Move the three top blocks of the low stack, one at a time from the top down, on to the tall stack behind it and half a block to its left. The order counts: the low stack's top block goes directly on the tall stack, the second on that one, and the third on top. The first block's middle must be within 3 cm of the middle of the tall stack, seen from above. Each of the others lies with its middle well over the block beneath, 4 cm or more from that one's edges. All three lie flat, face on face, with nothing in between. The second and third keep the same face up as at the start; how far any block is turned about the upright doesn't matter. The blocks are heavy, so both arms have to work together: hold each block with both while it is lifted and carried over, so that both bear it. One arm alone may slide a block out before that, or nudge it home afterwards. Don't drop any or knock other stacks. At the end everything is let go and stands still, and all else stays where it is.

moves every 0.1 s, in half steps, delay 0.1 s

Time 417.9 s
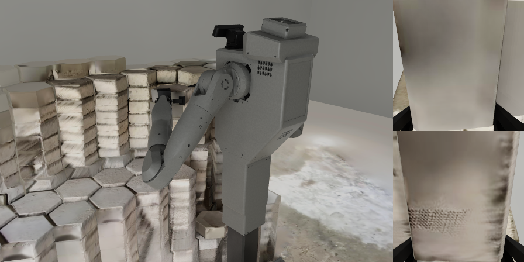C520 R489618731403508523492400503074e637667713 L460619703496511599502599489074e469655549

R502520501502500501490 L503510500506498500490
R502520501 L503512500505498497490
R502518501 L503510500
R501520498500500500490 L503514500503500497490
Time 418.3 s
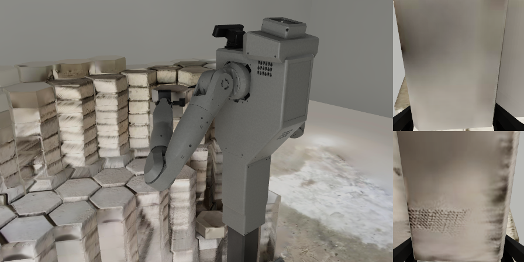C520 R489619731403506523495400502074e638667712 L461619703495507600500600493074e471656548

R501524498502500501490 L503520500
R501524498 L503520500
R500524500 L503518500
R500522500 L503518500
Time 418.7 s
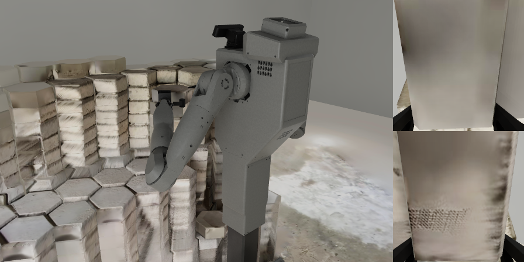C520 R489619731403503523498400501074e639667710 L460619703495504600500600496074e472656547

R500522500 L503518500
R500524500 L503518500
R500524500 L503518500
R500522500 L503516500
R500522500 L503516500
R500520500500500494490 L503516500
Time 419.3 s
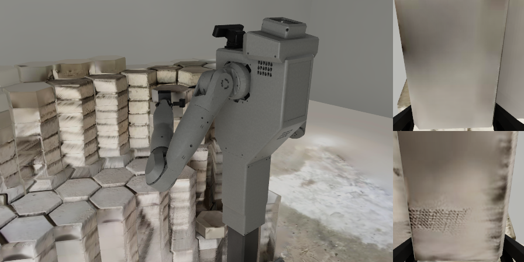C520 R490619731403502523498400501073e639667710 L460619703495504600500600496074e472656547

R500520500500500494490 L503514500
R500518500500500494490 L503514500
R500518500500500494490 L503512500
R500516500500500494490 L502510501
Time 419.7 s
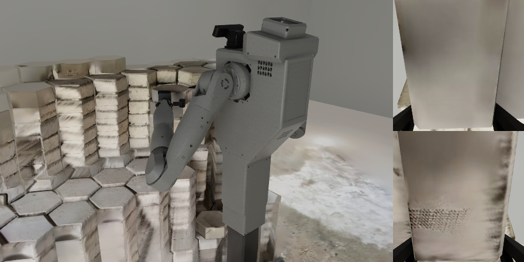C520 R490619730403501523499400501073e640667710 L460619703495504600500600496074e472656547

R500514500 L502508501
R500514500 L502508501
R500512500 L502508501
R498512499 L502508501
R498512499 L500508500
R500510500 L500506500
R500510500 L500506500
R500510500 L500504500
R500508500
R499506502
R499506502
R500504500
R500504497
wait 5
R500500500498500499518 L500500500500500500517
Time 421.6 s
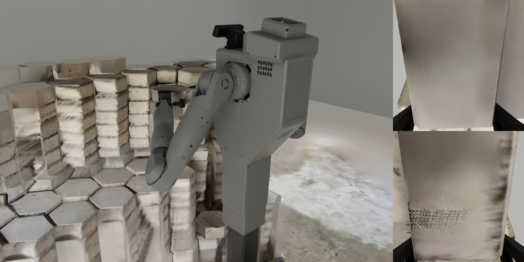C520 R490619731403501523499400501073e639667710 L460619703494504600500600496074e472656547

R500498500498500499518 L500500500500500500517
R500500500498500499517 L500500500500500500516
R498492499 L493492499
R498492499 L494492500
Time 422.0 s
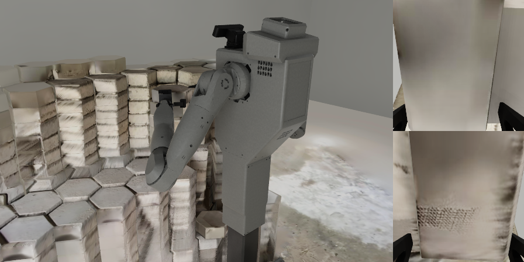C520 R490620731403504524496400500089e639667710 L461620703495505600502600495088e472657547

R500492497 L497496500
R500494497
R498496499
hold
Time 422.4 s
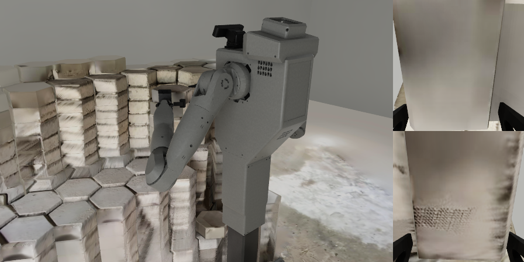C520 R490620731403503523497400500089e639667710 L461620703495505600501600495089e472656547

hold
R519498495 L501498480
R539500491 L502498460
R553504487 L505506447
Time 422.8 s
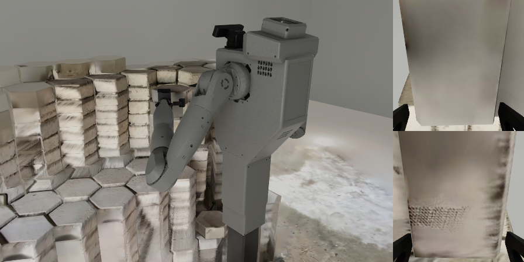C520 R491618730403502523498400500089e641667710 L460618701494503600500600497089e473656545

R553512484 L512516448
R552530478 L518534447
R550548474 L524550447
R550566469498500493500 L528568445495502496500
